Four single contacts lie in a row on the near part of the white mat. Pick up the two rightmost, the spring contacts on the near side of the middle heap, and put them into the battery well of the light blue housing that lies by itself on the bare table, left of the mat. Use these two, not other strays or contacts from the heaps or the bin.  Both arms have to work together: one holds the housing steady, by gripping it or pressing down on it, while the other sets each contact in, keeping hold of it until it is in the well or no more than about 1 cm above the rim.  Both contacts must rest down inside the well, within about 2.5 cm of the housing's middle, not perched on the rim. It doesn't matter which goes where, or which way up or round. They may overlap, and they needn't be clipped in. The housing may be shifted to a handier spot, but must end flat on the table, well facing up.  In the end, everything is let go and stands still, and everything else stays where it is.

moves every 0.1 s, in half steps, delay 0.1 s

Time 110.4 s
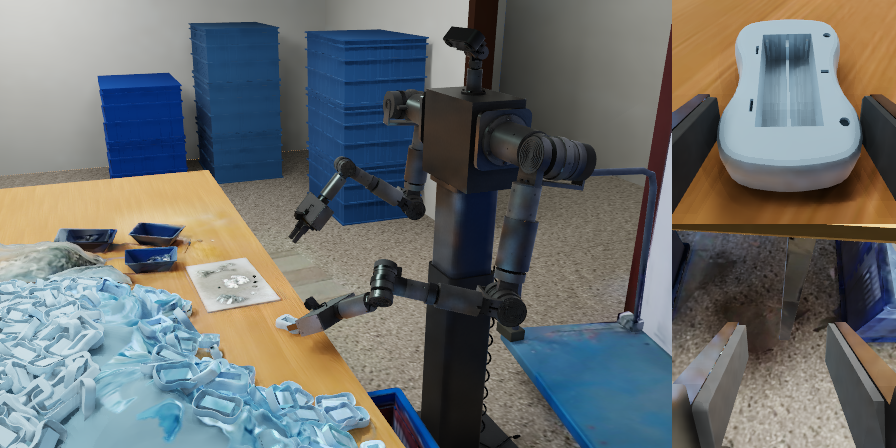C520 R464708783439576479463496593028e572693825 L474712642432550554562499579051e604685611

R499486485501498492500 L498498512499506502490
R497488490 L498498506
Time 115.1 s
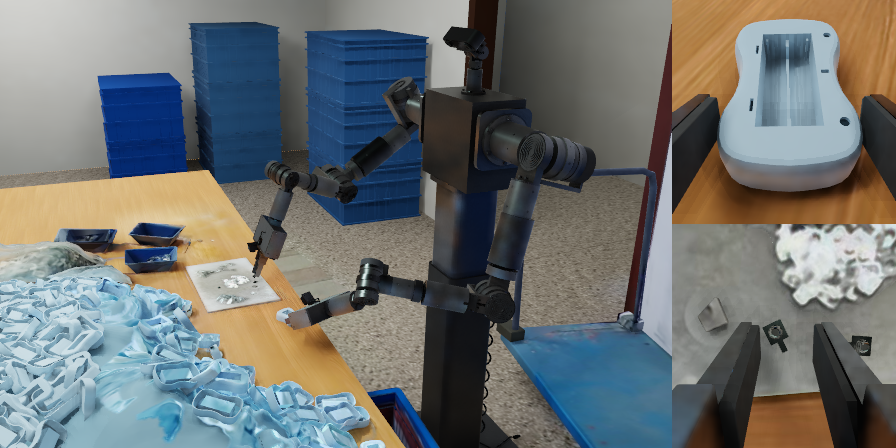C520 R440708713465593488467500594020e509664785 L473712651441550563573500568051e597681608

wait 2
R497510497e501500498
R491530488e503500492
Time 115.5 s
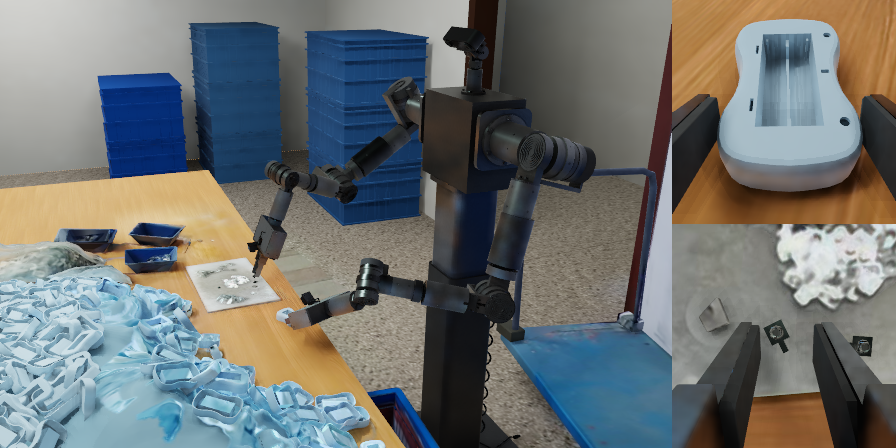C520 R440708713464593487467500594020e509664785 L473712651441550563573500568051e597681608

R492534487e503498492
R498518493e502500494
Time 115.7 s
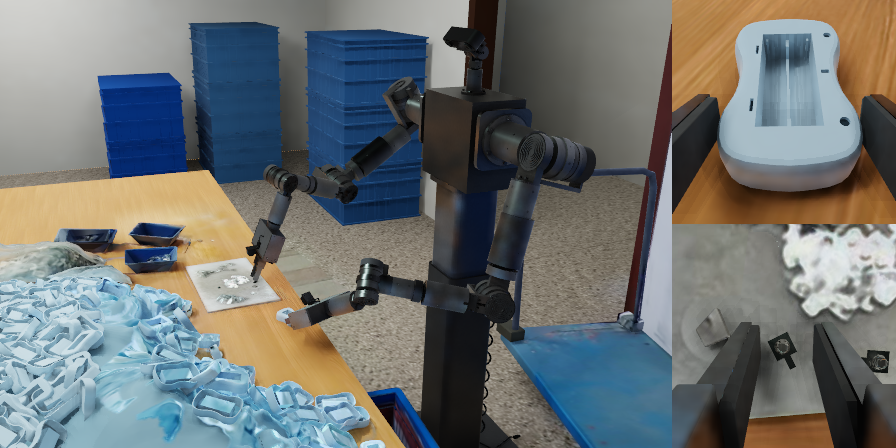C520 R439712712464593487467500594020e509664785 L473712651441550563573500568051e597681608

R500504500
hold
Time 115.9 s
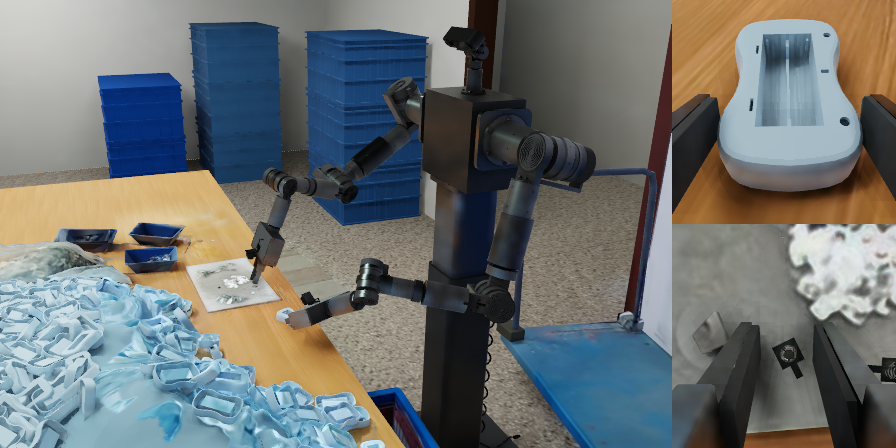C520 R439713711464593488467500594020e509664784 L473712651441550563573500568051e597681608

hold
hold
R500500500500500500480
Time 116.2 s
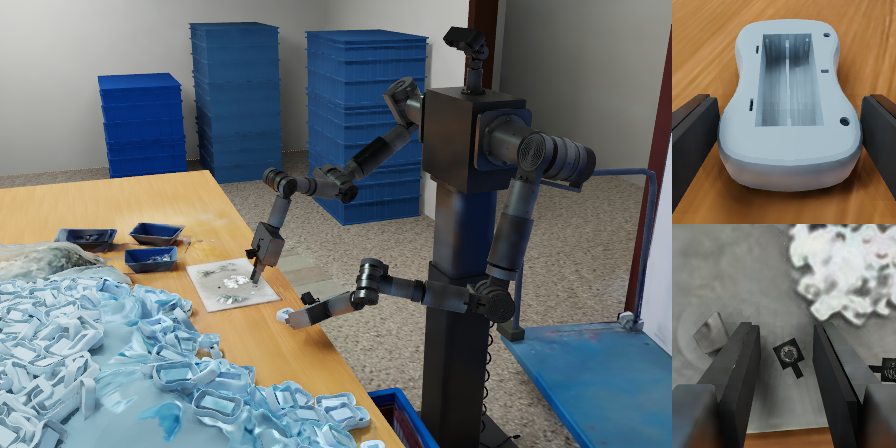C520 R439713711464593487467500594020e509664784 L473712651441550563573500568051e597681608

R500500500500500500480
hold
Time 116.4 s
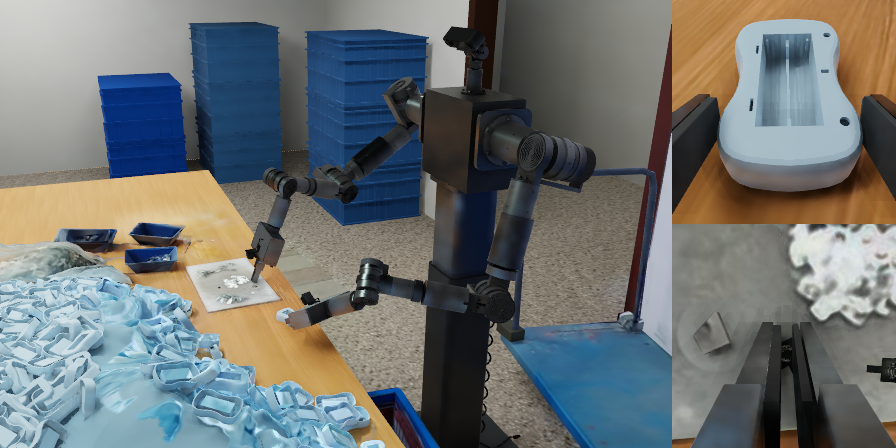C520 R439713711464593488467500594004e509664784 L473712651441550563573500568051e597681608

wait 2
R500490500
R500478500
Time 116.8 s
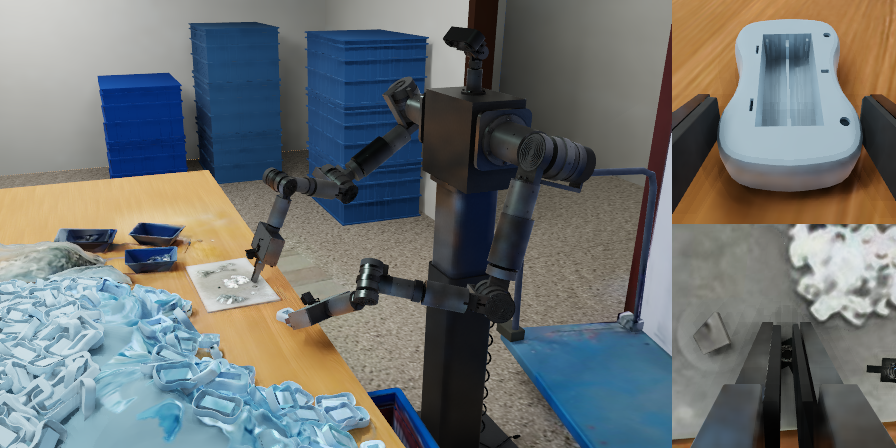C520 R439713711465593488467500594004e509663784 L473712651441550563573500568051e597681608

R498474499
R498472499
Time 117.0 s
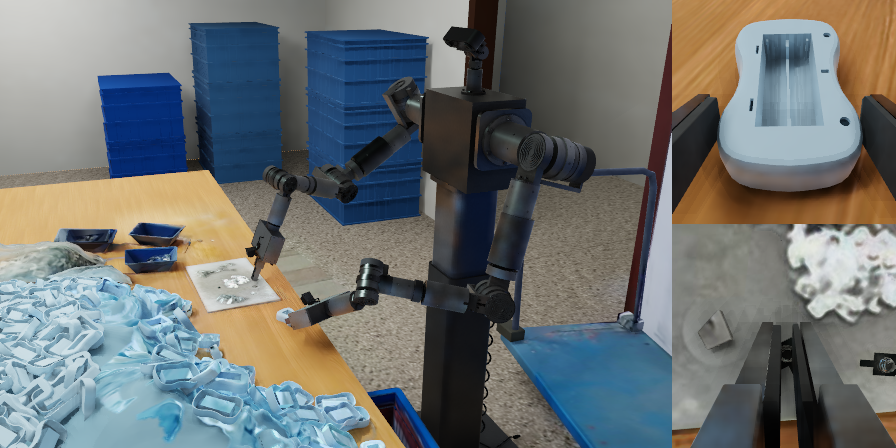C520 R439711711465593488467500594004e509663784 L473712651441550563573500568051e597681608

R501484498
R499494497
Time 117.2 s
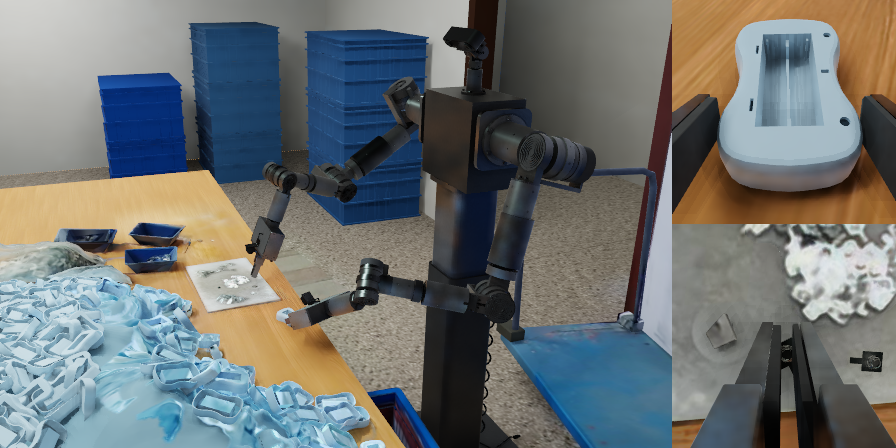C520 R439708711464593488467500594004e508662784 L473712651441550563573500568051e597681608

hold
hold
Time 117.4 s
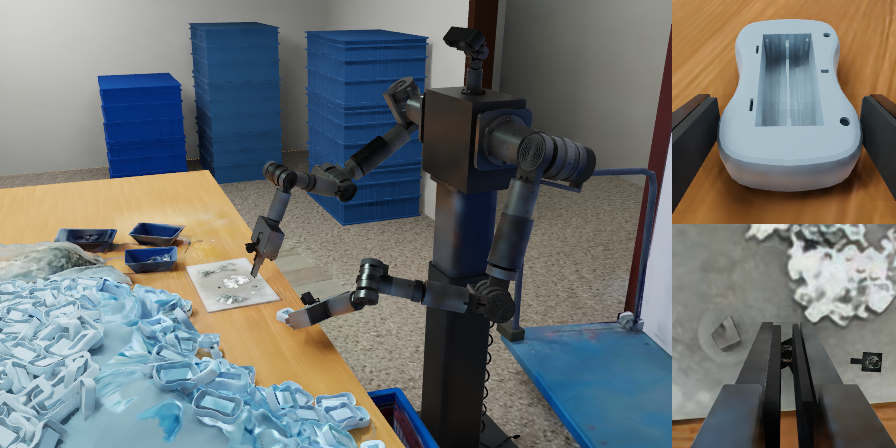C520 R439708711464593488467500594004e508662783 L473712651441550563573500568051e597681608

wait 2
R510500472499490502497e503498492
R538504399494468506497e513492469
R576504319489444513497e529486444
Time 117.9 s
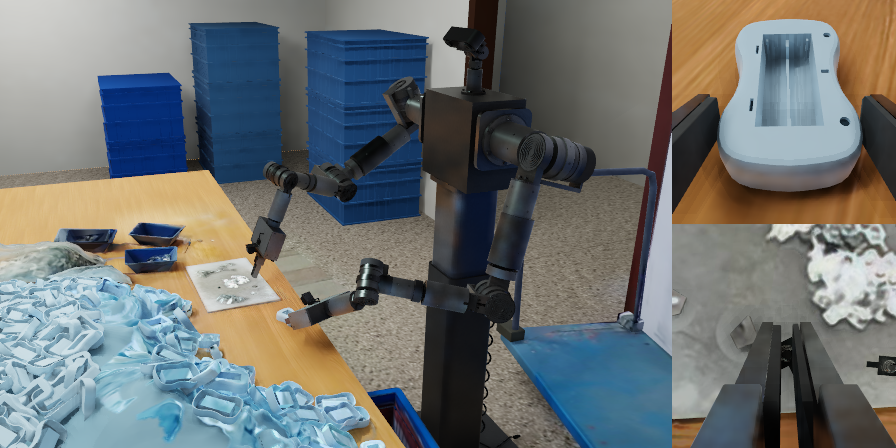C520 R440708705464592484461501592004e509662782 L473712651441550563573500568051e597681608

R612500277485430518497e539480427
R631492279484430520497e544478426
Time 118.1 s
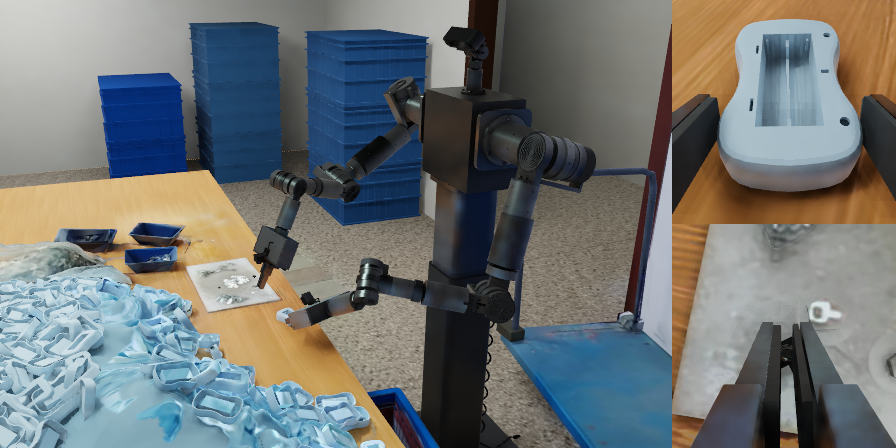C520 R452708678464587467435502576004e513660774 L473712651441550563573500568051e597681608

R622488321488444517497e539478438
R583490387491464512497e526484458
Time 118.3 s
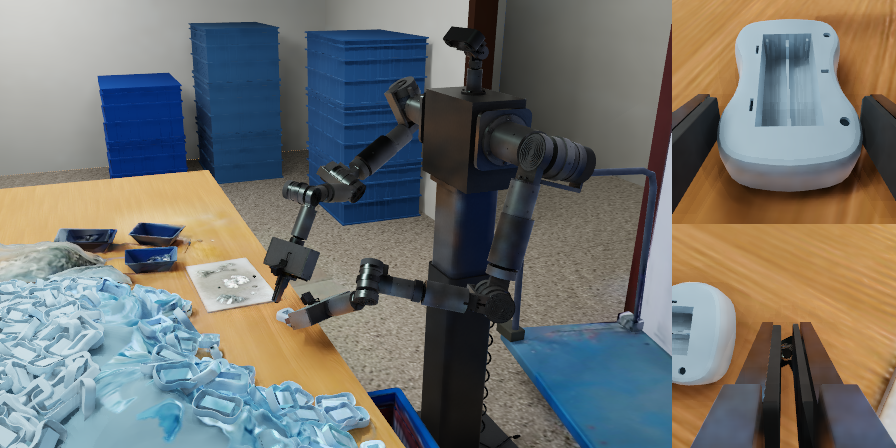C520 R462707663467584457423501563004e516658769 L473712651441550563573500568051e597681608

R535496455496486505497e512494485
R506500494
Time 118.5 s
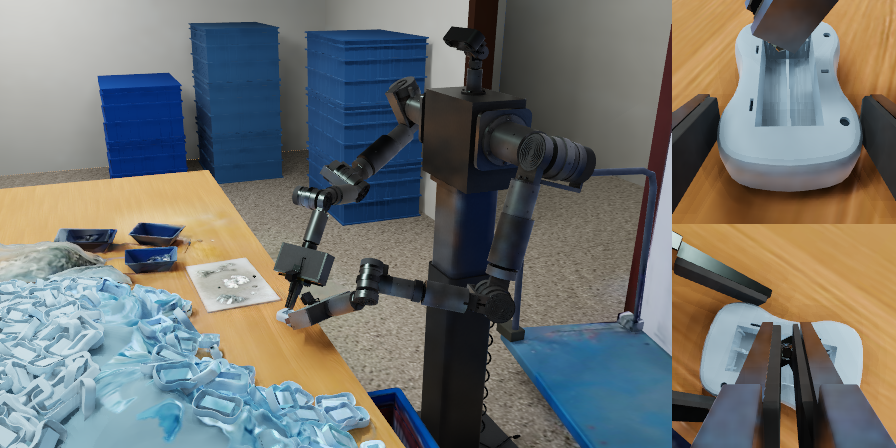C520 R470706653469582452416500555004e518656765 L473712651441550563573500568051e597681608

hold
hold
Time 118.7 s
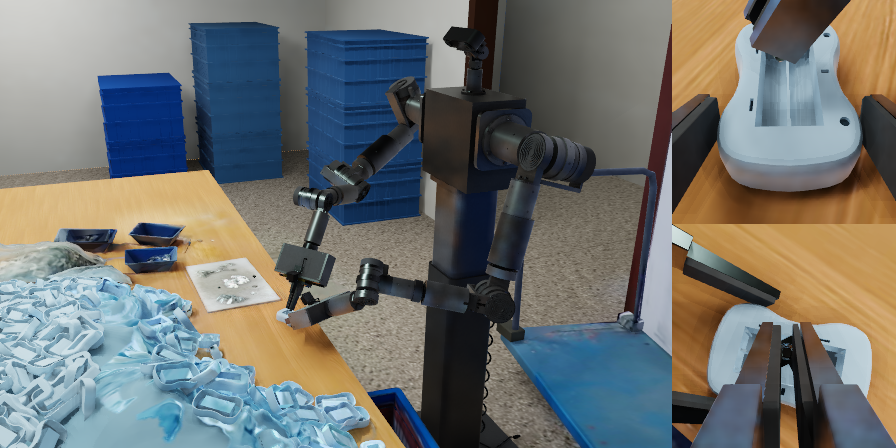C520 R470706653469582452416500554004e519656765 L473712651441550563573500568051e597681608

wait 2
R501504496e501498496
R503514491e505496491
R505516491e507496492
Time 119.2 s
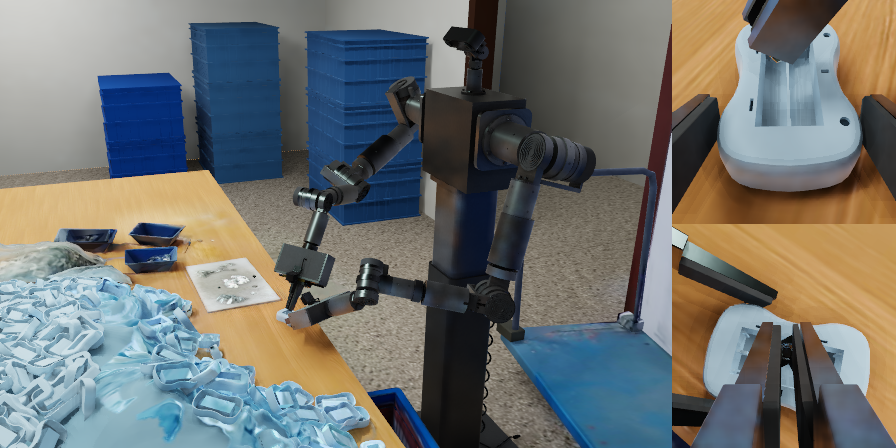C520 R470707653468582452416500555004e519656765 L473712651441550563573500568051e597681608

R504508495e504498495
hold
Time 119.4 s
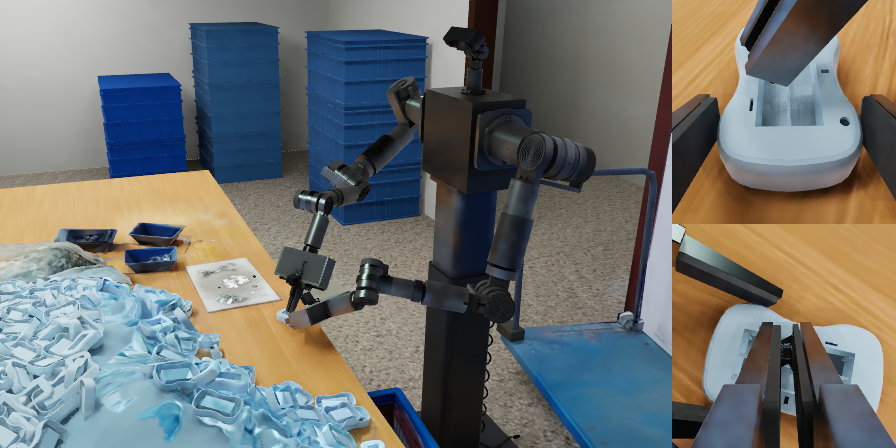C520 R470708652468582452416500555004e519656764 L473712651441550563573500568051e597681608

hold
hold
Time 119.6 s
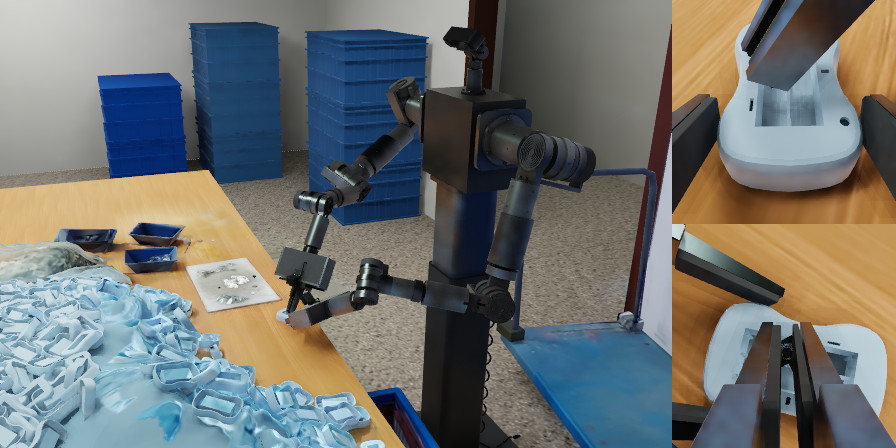C520 R470709652469582452416500555004e519656764 L473712651441550563573500568051e597681608

hold
R500498500500500500514
R500498500500500500510
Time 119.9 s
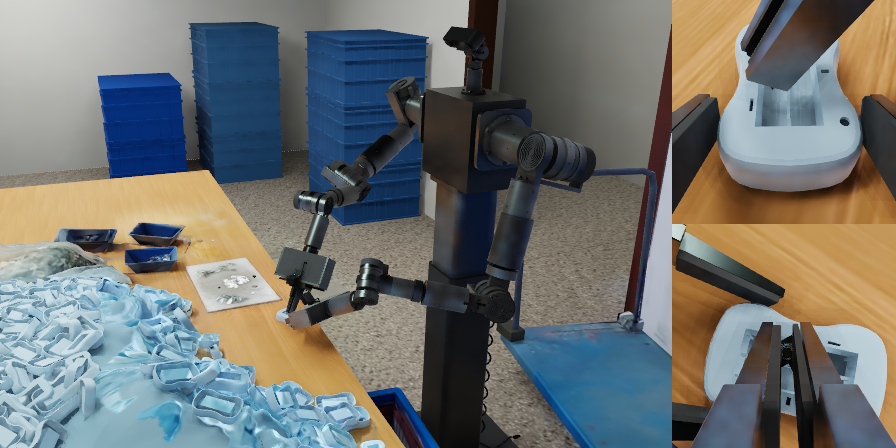C520 R470709652469582452416500555006e519656764 L473712651441550563573500568051e597681608

R501500498
hold
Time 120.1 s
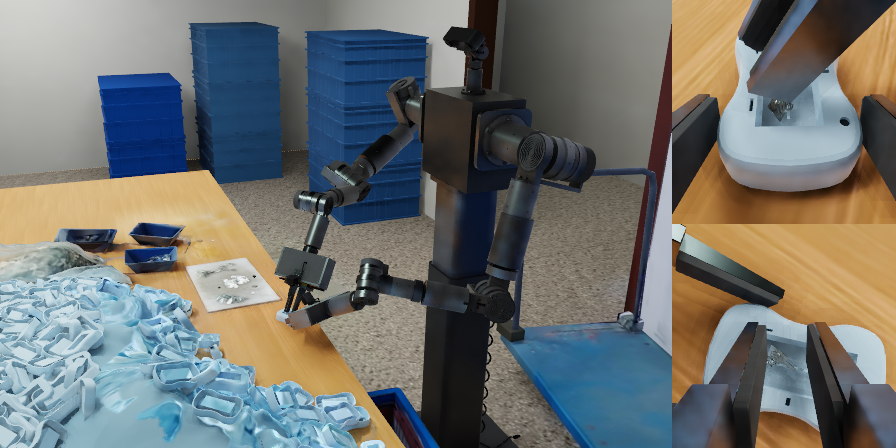C520 R470708652468582452416500555014e519656764 L473712651441550563573500568051e597681608

hold
hold
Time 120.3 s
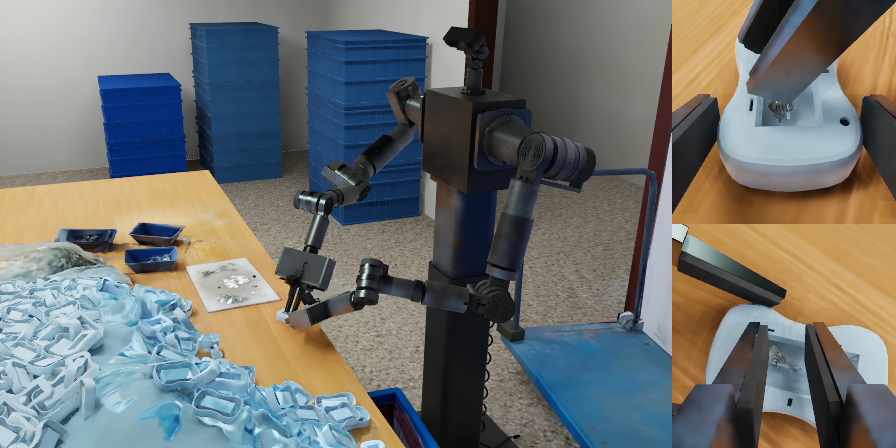C520 R470708652469582452416500555014e519656764 L473712651441550563573500568051e597681608

hold
R499490502500500500509
R500478500500500500509
R500484500
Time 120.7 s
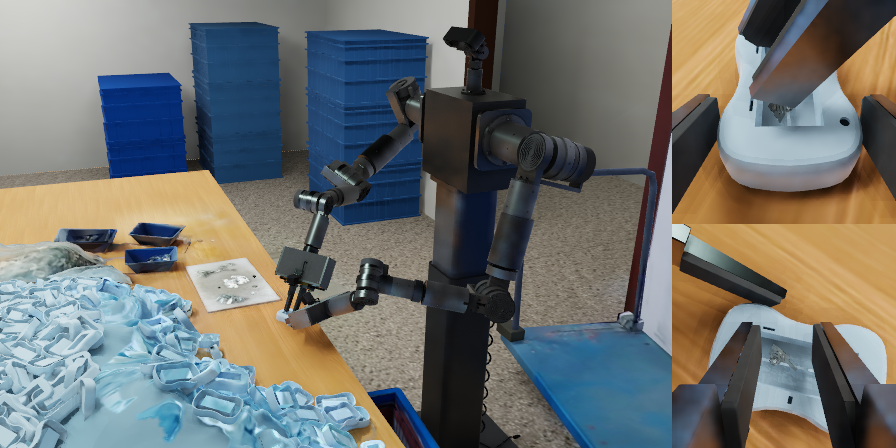C520 R470707652469582452416500554021e519656764 L473712651441550563573500568051e597681608

R500494500
hold
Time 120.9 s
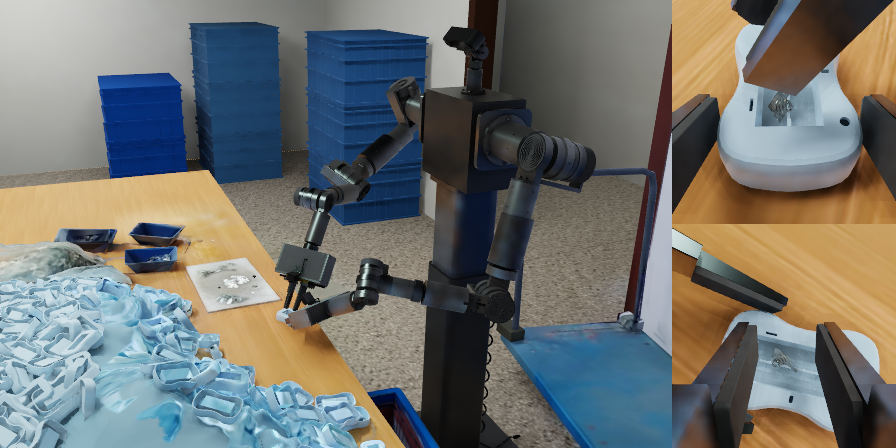C520 R470706651469582452416500554022e519655764 L473712651441550563573500568051e597681608

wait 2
R482504526501506496500e492506510
R438512597508526490500e477520541
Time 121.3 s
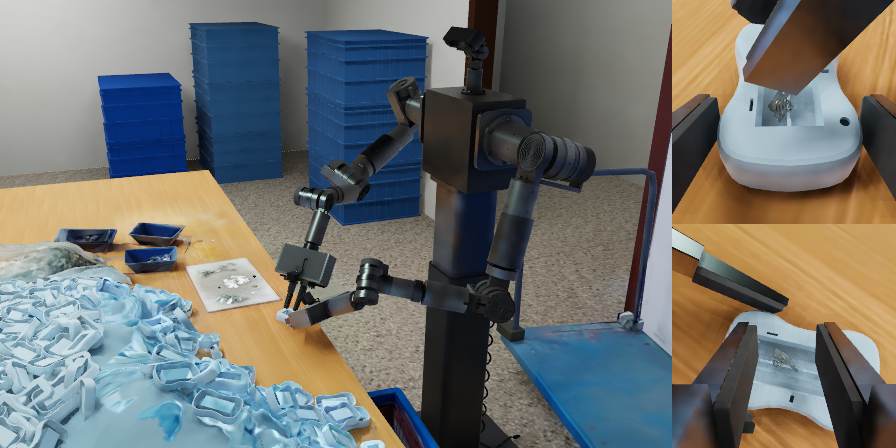C520 R470706652469582452416500555022e518656765 L473712651441550563573500568051e597681608

R385520684512550483500e460536577
R360524752516566480500e456548605
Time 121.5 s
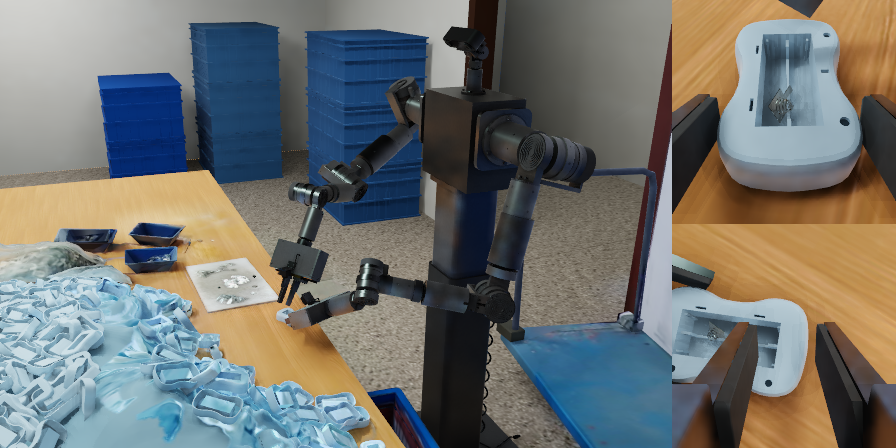C520 R462706665467585459424502565022e516658769 L473712651441550563573500568051e597681608

R366520783515572482500e461548615
R396510760514566486500e470540608
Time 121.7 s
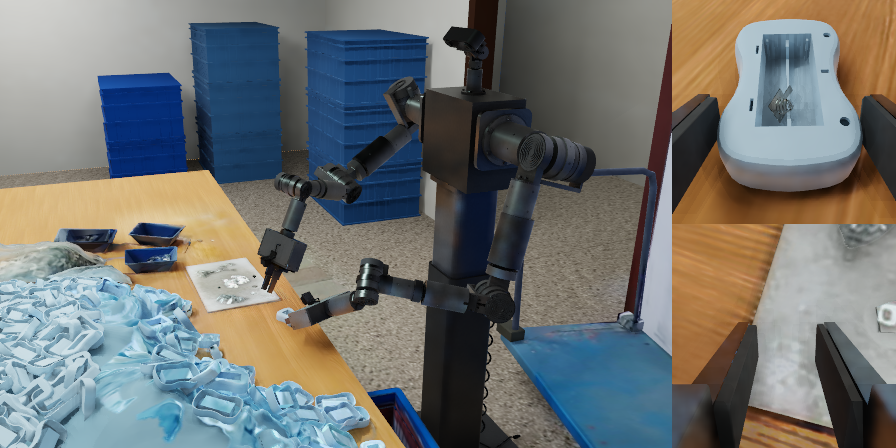C520 R448708692465590473443502582022e511662780 L473712651441550563573500568051e597681608

R437506679509544493500e482524574
R473502575503518499500e492510533
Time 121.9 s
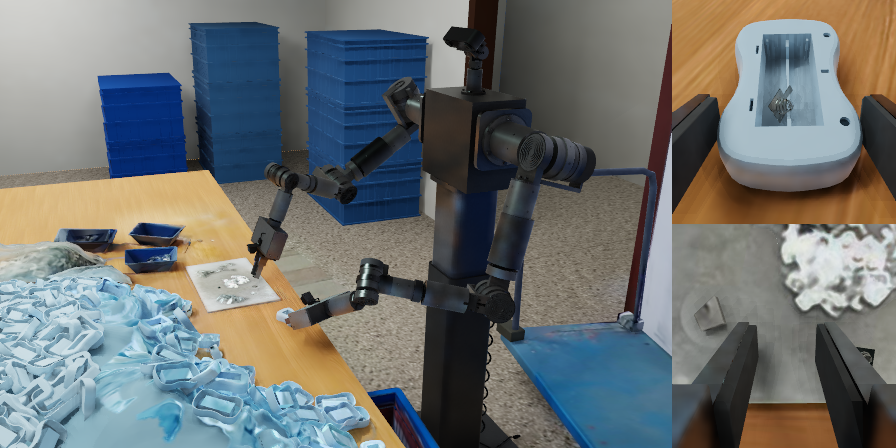C520 R438709717464592485462500593022e508666789 L473712651441550563573500568051e597681608

R496502516
hold
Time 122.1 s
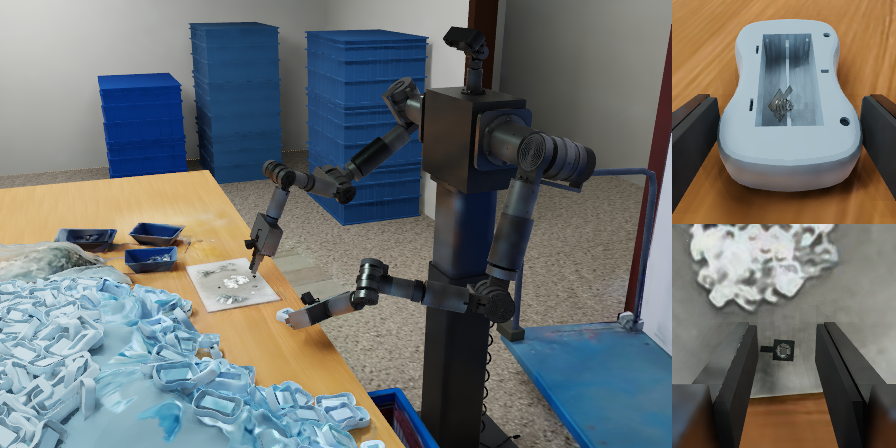C520 R437710722464592487467500594022e508667793 L473712651441550563573500568051e597681608

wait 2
R500508500e502502501
R500524500e506506502
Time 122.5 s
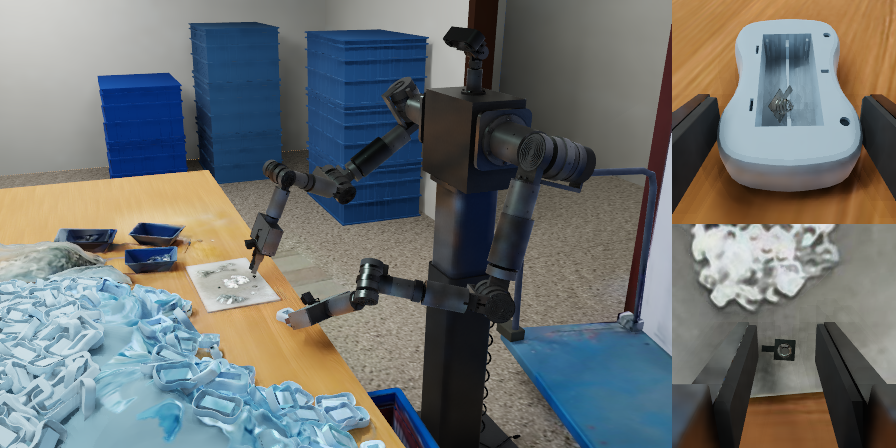C520 R437710722464592487467500594022e508667793 L473712651441550563573500568051e597681608

R503528499e508508501
R504516501e504504499
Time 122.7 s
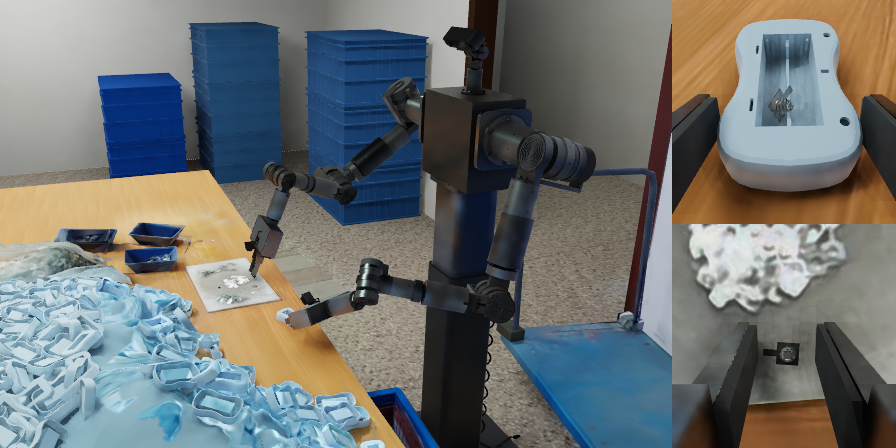C520 R437713722464592487467500594022e509668793 L473712651441550563573500568051e597681608

R502504501
hold
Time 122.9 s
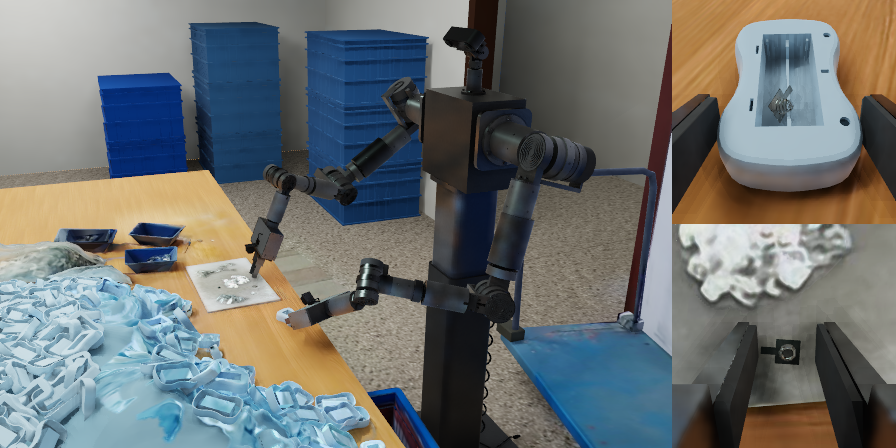C520 R437713722464592487467500594022e509668793 L473712651441550563573500568051e597681608

hold
hold
R500500500500500500478
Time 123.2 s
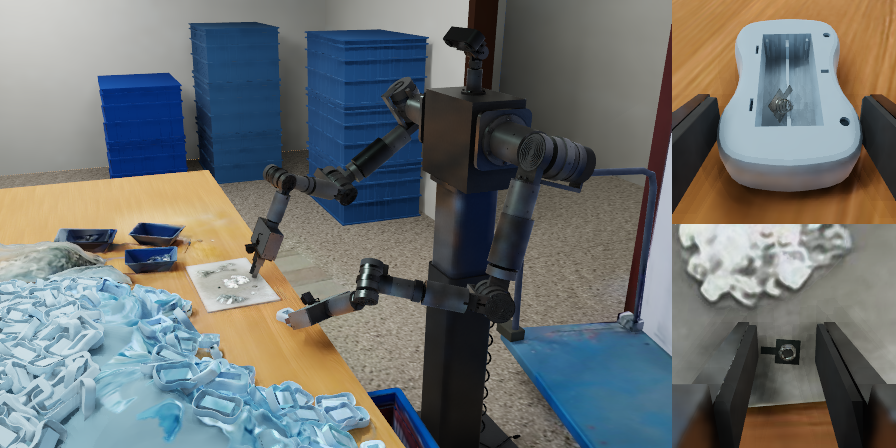C520 R437713722464592487467500594022e509668793 L473712651441550563573500568051e597681608

R500500500500500500478
hold
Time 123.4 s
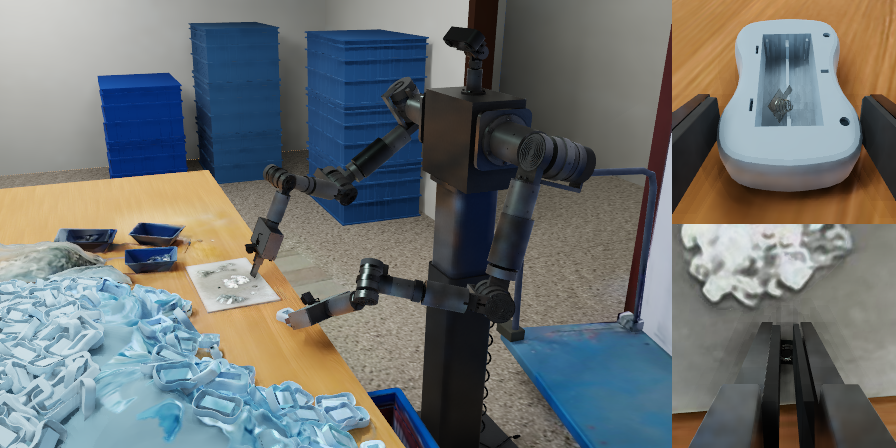C520 R437713722464592487467500594004e509668793 L473712651441550563573500568051e597681608

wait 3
R500490500
R500478500
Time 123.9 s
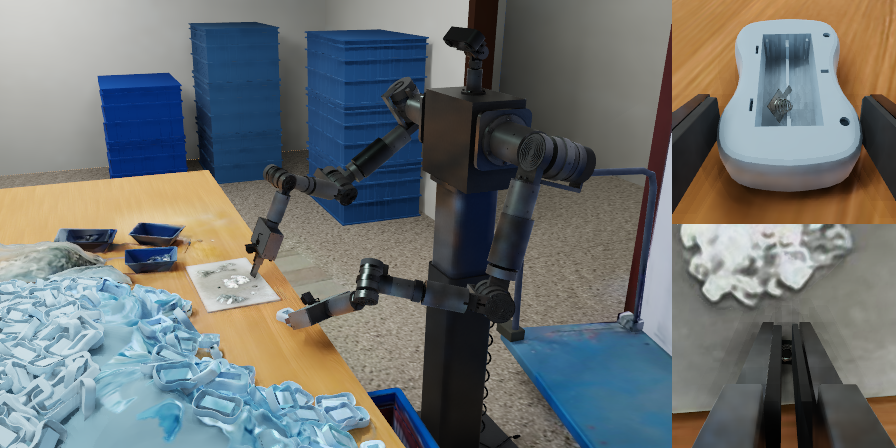C520 R437713722464592487467500594004e509668793 L473712651441550563573500568051e597681608

R498472499
R499472497
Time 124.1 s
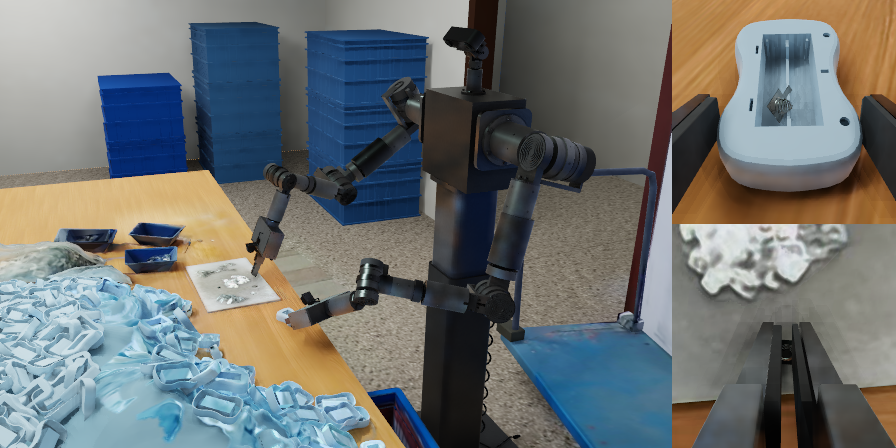C520 R437712723464593488467500594004e509668793 L473712651441550563573500568051e597681608

R499482497
R498492499
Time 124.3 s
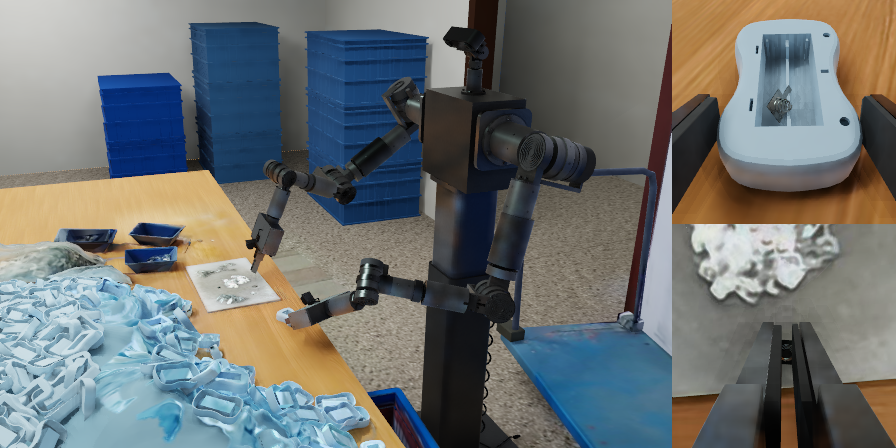C520 R437709722464593488467500594004e508667793 L473712651441550563573500568051e597681608

hold
hold
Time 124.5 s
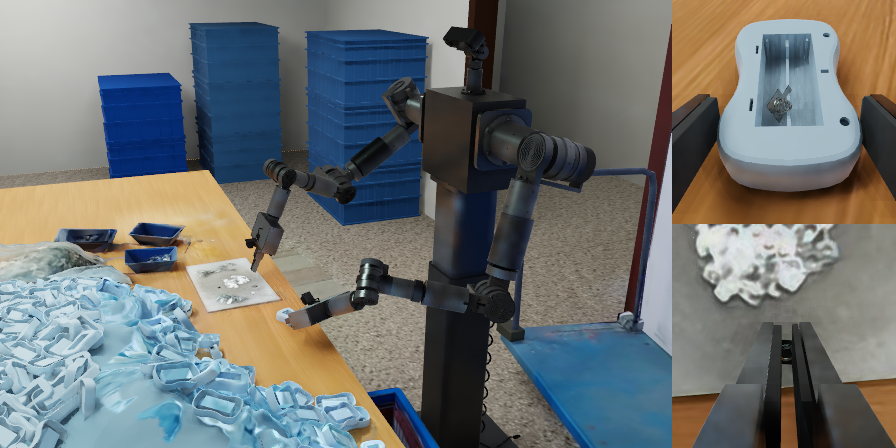C520 R437709722464593487467500594004e508667792 L473712651441550563573500568051e597681608

hold
R508502467499490502497e503496486
R534506383494466506497e511488457
R575506293488442510497e523478423
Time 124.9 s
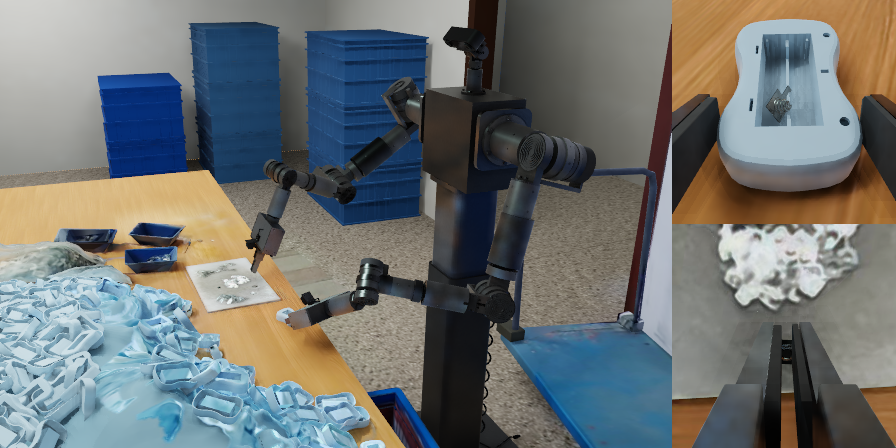C520 R439709716464592484461501592004e508666790 L473712651441550563573500568051e597681608

R611500245486430516497e535468404
R629490247484432520497e540464402
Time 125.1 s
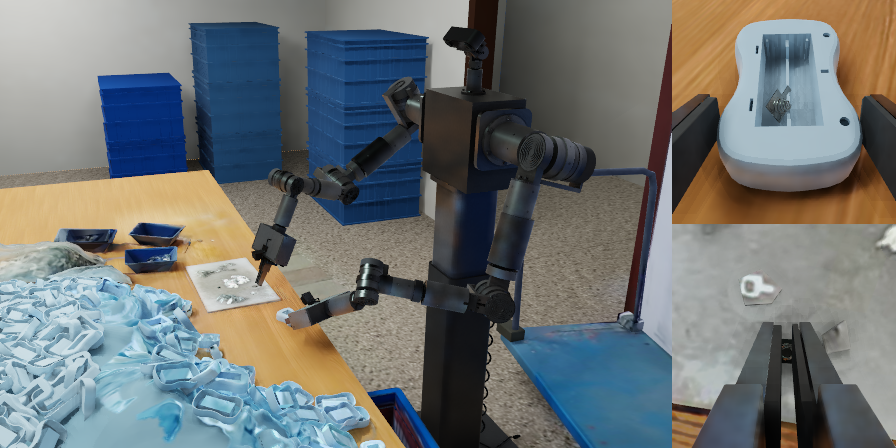C520 R447710692465589471440503580004e511664782 L473712651441550563573500568051e597681608

R621486293487444519497e539466416
R585490371491464512497e528476446
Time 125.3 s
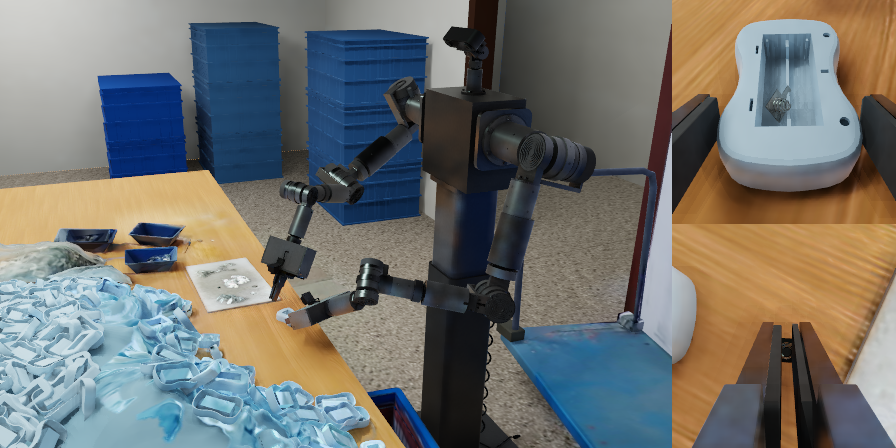C520 R460708667467584457423502564004e515661773 L473712651441550563573500568051e597681608

R538494448496486505497e513490477
R508498490
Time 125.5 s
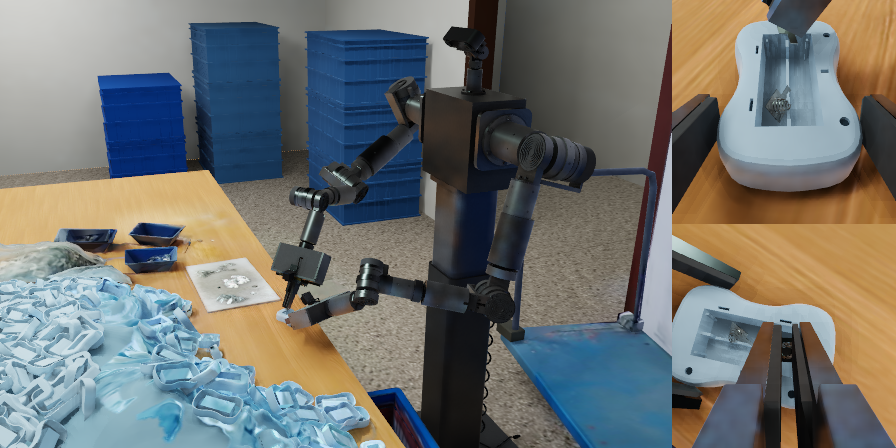C520 R468707656469582452417501555004e517658768 L473712651441550563573500568051e597681608

hold
hold
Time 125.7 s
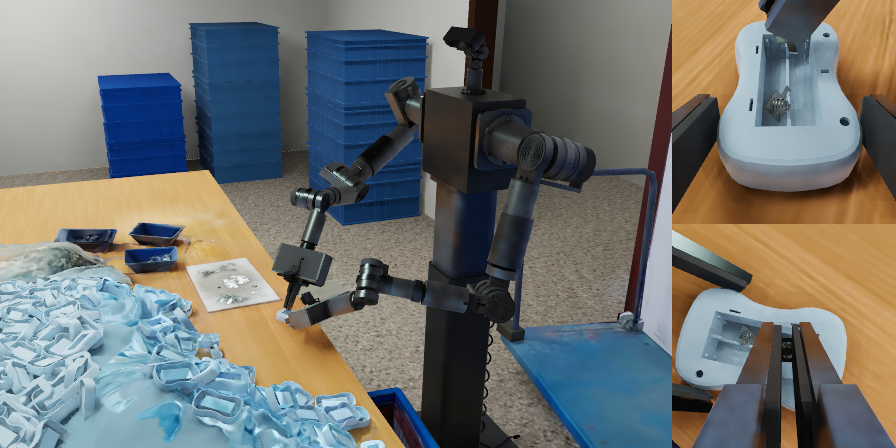C520 R468707656469582451416501555004e518658768 L473712651441550563573500568051e597681608

hold
hold
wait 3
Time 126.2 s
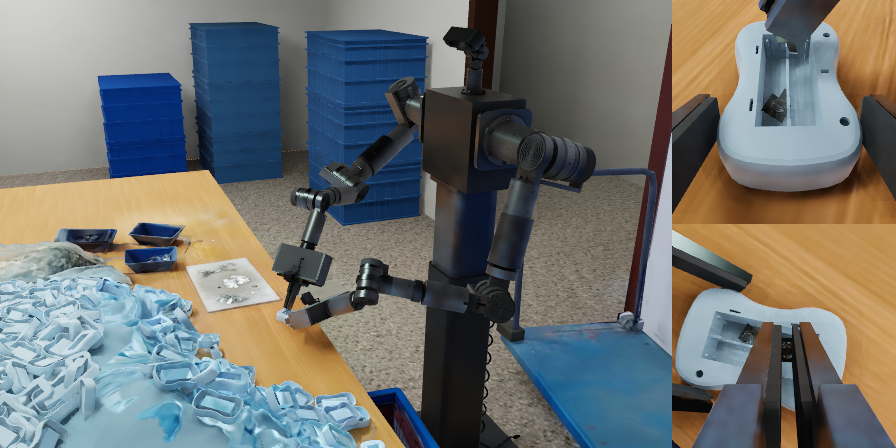C520 R468707656469582451416501555004e518658768 L473712651441550563573500568051e597681608

hold
hold
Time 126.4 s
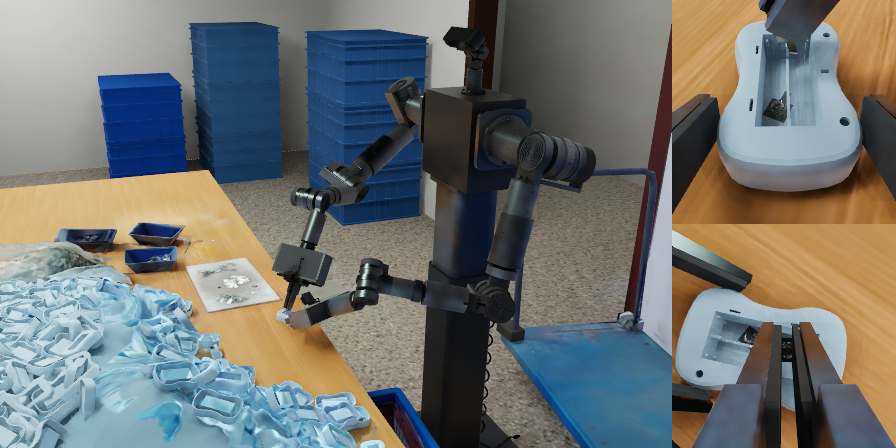C520 R468707656469582451416501555004e518658768 L473712651441550563573500568051e597681608

R501504498
R499508496
R501508498502500501514
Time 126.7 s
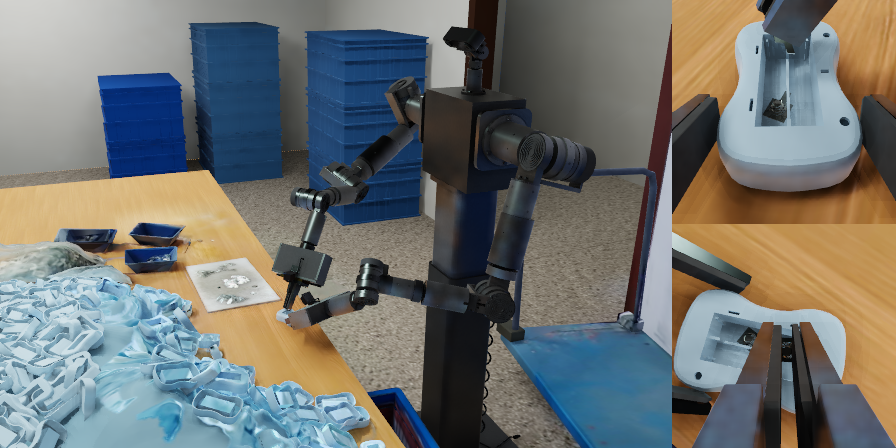C520 R468708656469582451416500555004e518658768 L473712651441550563573500568051e597681608

R500504500500500500509
hold
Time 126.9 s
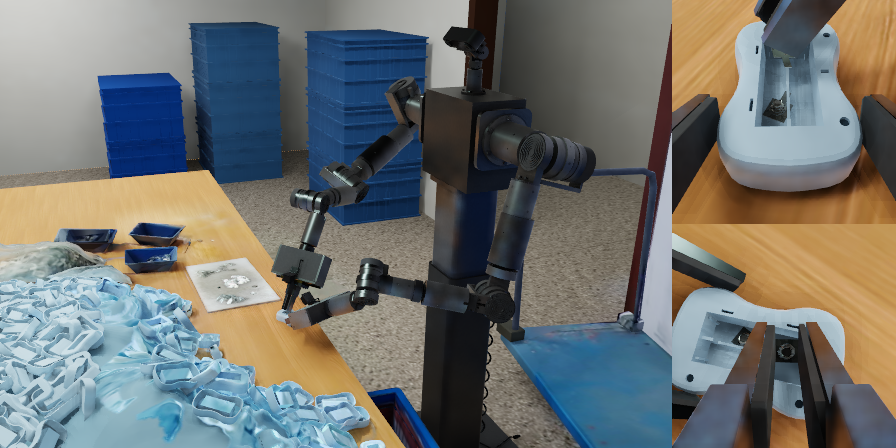C520 R467708656468582452416500555011e518658767 L473712651441550563573500568051e597681608

hold
hold
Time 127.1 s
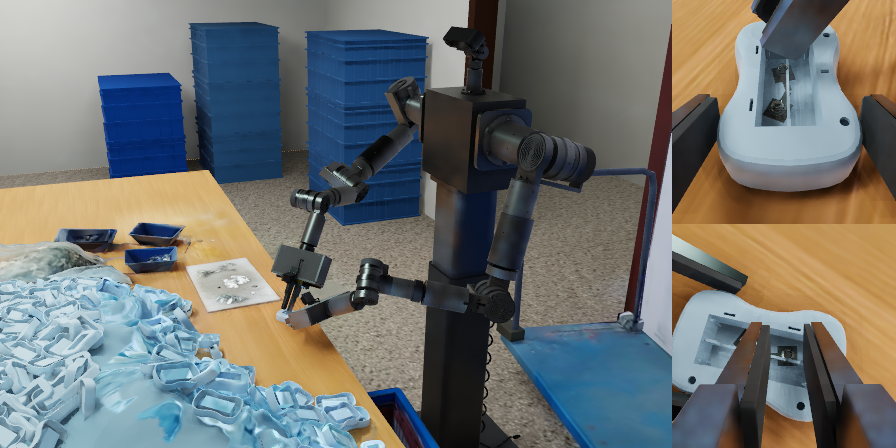C520 R467708655468582452416500555012e518658767 L473712651441550563573500568051e597681608

hold
hold
R500488500500500500515
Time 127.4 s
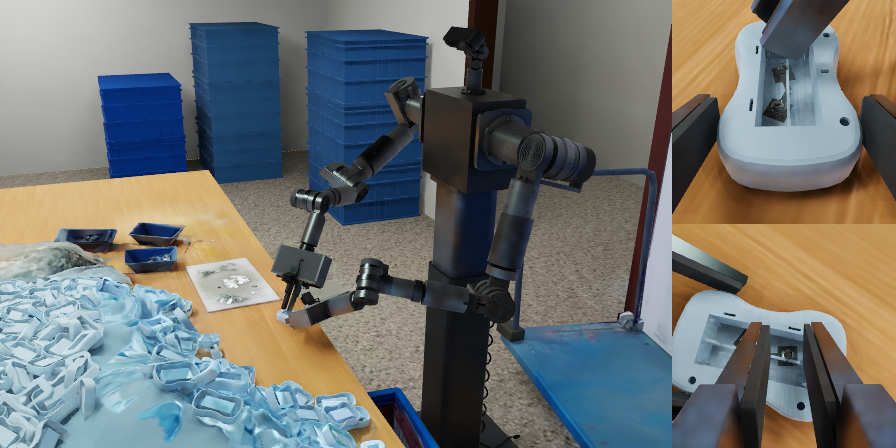C520 R467708655468582452416500555012e518658767 L473712651441550563573500568051e597681608

R500476500500500500515
R500472500500500500517
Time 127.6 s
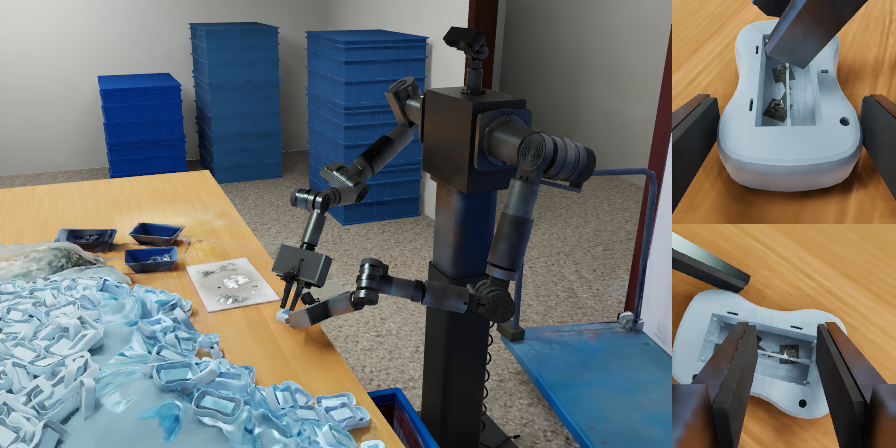C520 R468707655469582452416500555025e518658767 L473712651441550563573500568051e597681608

R498472499500500500513
R498484499
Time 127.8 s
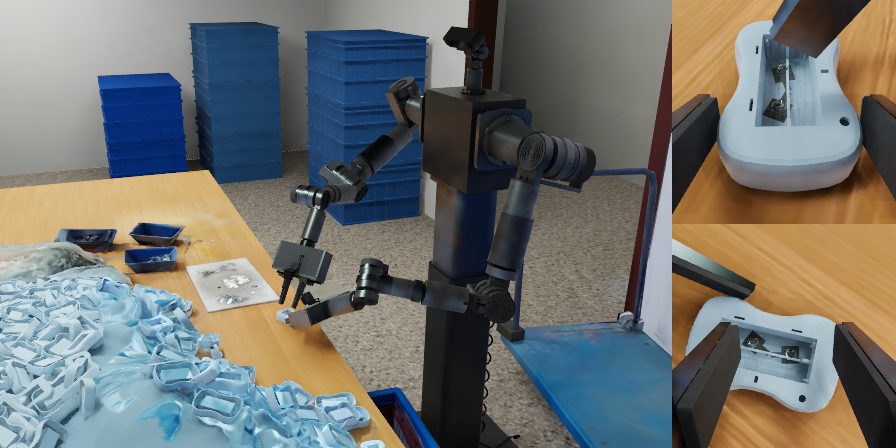C520 R468705656469582452416500554038e517657767 L473712651441550563573500568051e597681608

R498494499
hold
